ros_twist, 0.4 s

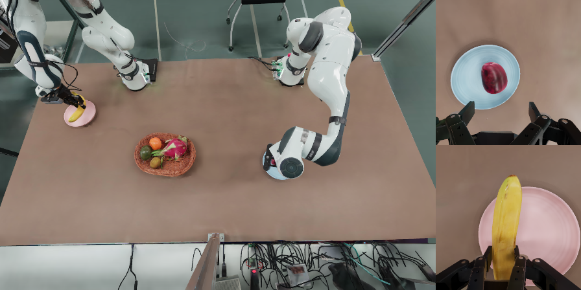R 221 -828 72, 12 14 -98, -10 -98 -16, 35. L 606 365 159, -35 29 -89, -90 17 41, 85. Camera 864 45 1050, -35 -2 -94, 2 100 -3

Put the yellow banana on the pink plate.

right_twist: {linear: {x: -0.004, y: -0.009, z: -0.050}, angular: {x: 0.00, y: 0.00, z: 0.00}}
right_gripper: {position: 0.000}
left_twist: {linear: {x: 0.000, y: 0.000, z: 0.000}, angular: {x: 0.00, y: 0.00, z: 0.00}}
left_gripper: {position: 0.085}
